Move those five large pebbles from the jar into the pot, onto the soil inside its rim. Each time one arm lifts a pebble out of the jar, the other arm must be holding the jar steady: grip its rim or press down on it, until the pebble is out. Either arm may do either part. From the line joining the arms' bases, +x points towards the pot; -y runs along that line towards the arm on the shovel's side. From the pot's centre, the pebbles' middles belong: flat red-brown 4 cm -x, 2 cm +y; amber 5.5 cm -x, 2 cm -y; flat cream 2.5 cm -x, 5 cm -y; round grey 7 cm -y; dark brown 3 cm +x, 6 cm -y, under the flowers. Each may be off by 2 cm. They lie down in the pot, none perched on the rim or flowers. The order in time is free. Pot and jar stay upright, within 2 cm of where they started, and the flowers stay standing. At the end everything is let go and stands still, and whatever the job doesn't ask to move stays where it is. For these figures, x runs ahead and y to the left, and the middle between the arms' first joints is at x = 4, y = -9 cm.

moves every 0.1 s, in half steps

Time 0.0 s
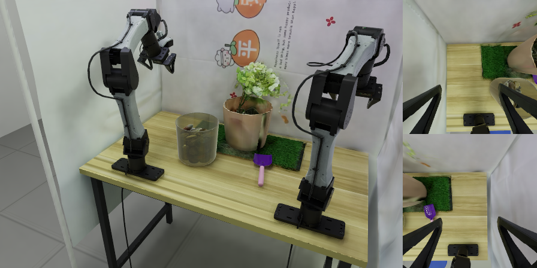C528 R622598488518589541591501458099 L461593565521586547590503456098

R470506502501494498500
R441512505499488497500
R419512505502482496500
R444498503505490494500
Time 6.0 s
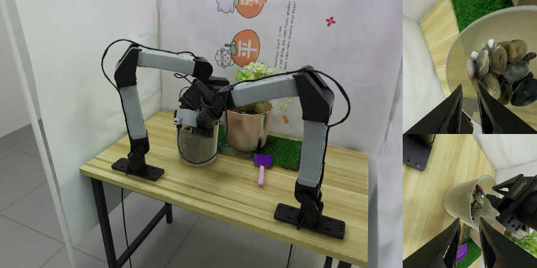C528 R497628499475568569510431571035 L489631526478587543568546443028

R496494498 L503494504
R498494499 L501496503
R498496499
R500496500
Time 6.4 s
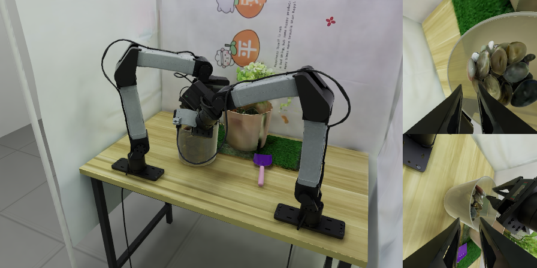C528 R497627498475567570510430571035 L489630527478587544568546443028

hold
hold
R488506505 L496514503500500500500
R478514509 L492530507501500503500
R474524516 L486544509
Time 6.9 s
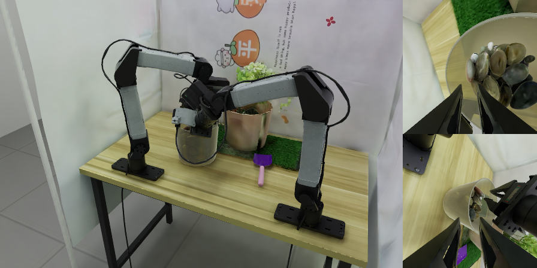C528 R496628499474566570511430570035 L490632527479587545568546443028

R476530519 L479548510501500507500
R482520518 L479536510499500506500
R487512520 L478530511499500506500
R488510523 L482528513
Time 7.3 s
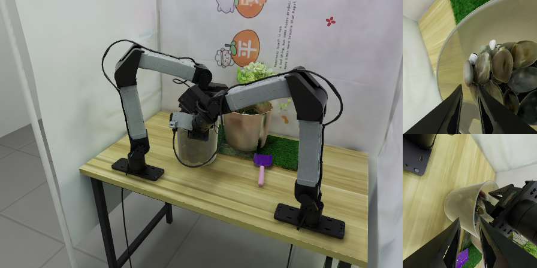C528 R493631500474566570510430570035 L489637528478586545568547444028

R487514525 L480528512
R490514520 L482520509
R493508517 L482518509
R494504515 L484520510
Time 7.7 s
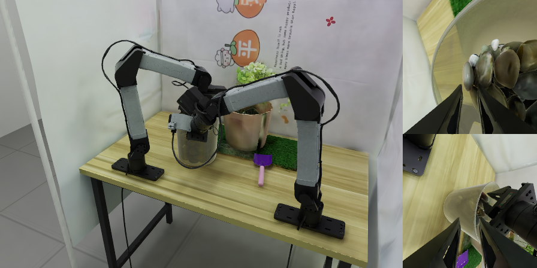C528 R493633501474566570510429570035 L488640529477586545568547444028

R493502514 L483522511
R493502514 L481522510
R493502514 L483516507
R492500511 L484512505
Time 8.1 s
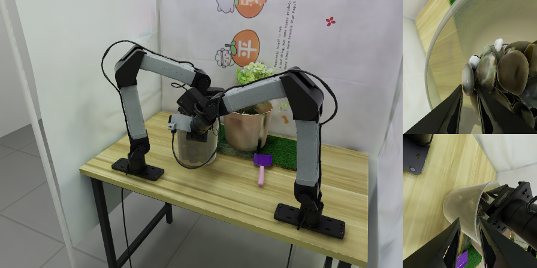C528 R493634502475567570510430570035 L487642530477586545568548444028

R493494505 L487508504
R495494502 L487508504
R497496501 L487508502
L487508502
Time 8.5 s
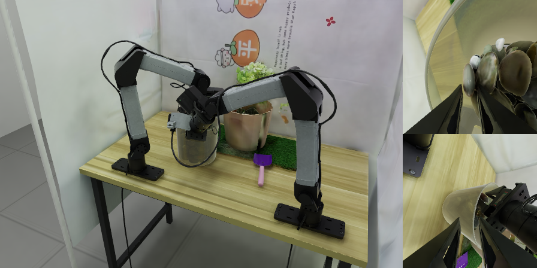C528 R492633503474567570510430571035 L487642531476586545567548444028

L490506502
L493504501
L496504500
L498504499
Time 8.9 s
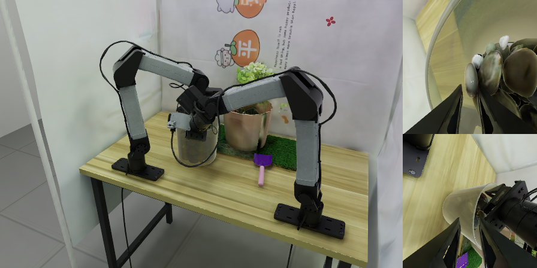C528 R492633503474567570510430571035 L486642531476586545567548443028

hold
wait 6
R500500500502500501495 L499502497499500502495
R500500500502500501495 L499502497499500502495
R500500500502500501490 L501500498500500500490
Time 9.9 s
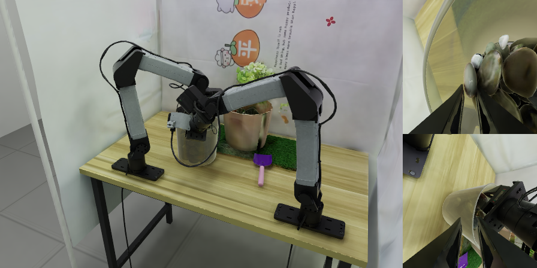C528 R492633503474567570510430571029 L486643531476586545567548443022

R501502498500500500490 L500500500500500500490
R503504499500500500490 L500498500501500503490
R503502499500500500490 L500498500501502503495
R503504499500500500491 L500498500500500500495
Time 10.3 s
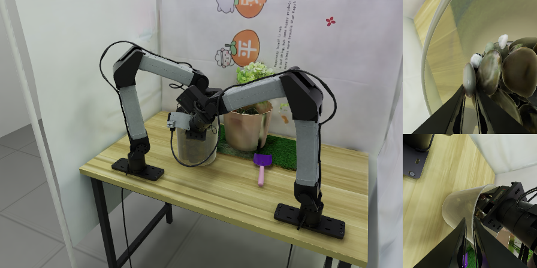C528 R491632503473566570511430570014 L486643531477587544567547443020

R504504497501500498493 L502498501500500500495
R504506497499500497494 L502498501500500500505
R503508495499500497495
R504508493497498496495
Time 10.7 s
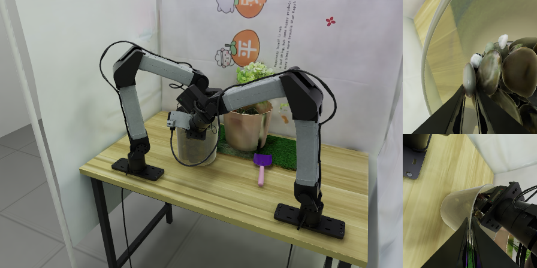C528 R491632504474565571512429570007 L486643531477587544567547443020

R503508495497498496495
R505508496499500497495
R503508495498500499505
R505508496
R506508497
